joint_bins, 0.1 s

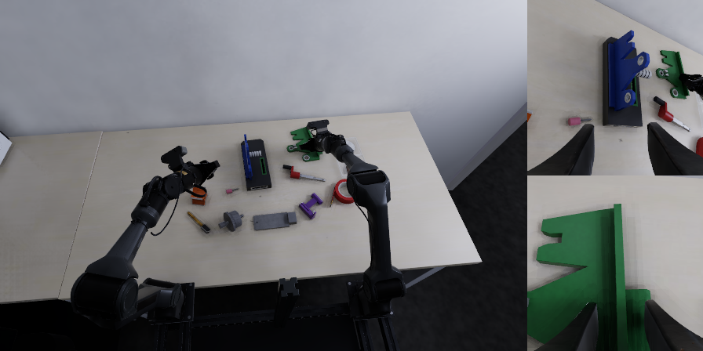R joints 9 142 -105 8 18 -9, 607 -199 29, 64 14 -76, 21 -98 -1, 32. L joints -11 72 -49 -28 27 -10, 340 190 245, 69 -33 -64, 9 -84 54, 38. Camera -173 20 1005, 54 0 -84, -2 -100 -1

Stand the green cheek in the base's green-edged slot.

128 128 127 128 128 128 83 128 128 128 128 128 128 98
